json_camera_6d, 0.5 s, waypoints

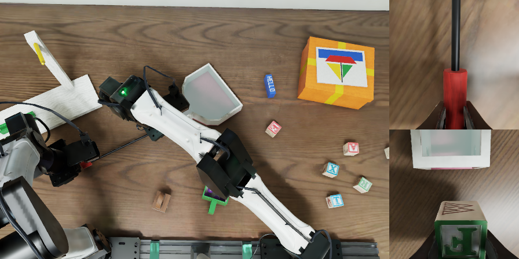R -85 -14 905, 24 17 95, 58 76 -28, 30. L -312 101 868, 19 23 95, 47 83 -30, 16. Camera 892, 2 -33 -95
{"right": {"position": [-0.085, -0.014, 0.905], "rotation": [0.779, -0.621, -0.086, 0.578, 0.765, -0.285], "gripper": 0.030}, "left": {"position": [-0.312, 0.101, 0.868], "rotation": [0.863, -0.502, -0.053, 0.467, 0.833, -0.296], "gripper": 0.016}}

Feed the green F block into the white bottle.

{"right": {"position": [-0.079, -0.019, 0.921], "rotation": [0.767, -0.628, -0.132, 0.582, 0.767, -0.272], "gripper": 0.000}, "left": {"position": [-0.312, 0.101, 0.868], "rotation": [0.863, -0.503, -0.053, 0.467, 0.833, -0.295], "gripper": 0.000}}
